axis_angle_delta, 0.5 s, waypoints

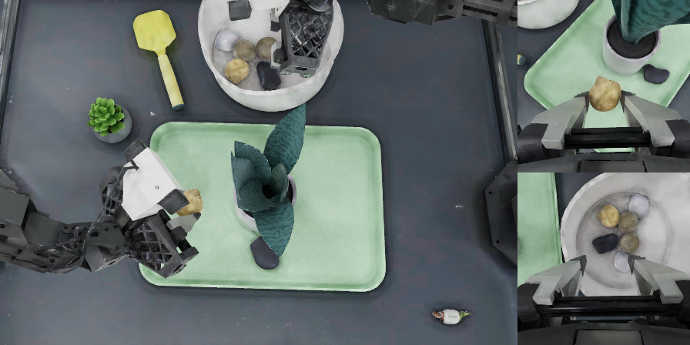R 243 -33 122, 8 32 -94, 100 0 8, 55. L -3 99 108, 39 -54 -75, -79 -61 2, 38. Camera -152 1 791, 28 -1 -96, -1 -100 1

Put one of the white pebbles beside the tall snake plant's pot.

right position: 5.0 4.5 -1.0; rotation: 0.46 0.19 -0.87 16.3; gripper: 5.6
left position: -4.2 -2.6 -3.3; rotation: -0.20 -0.43 -0.88 7.3; gripper: 2.0
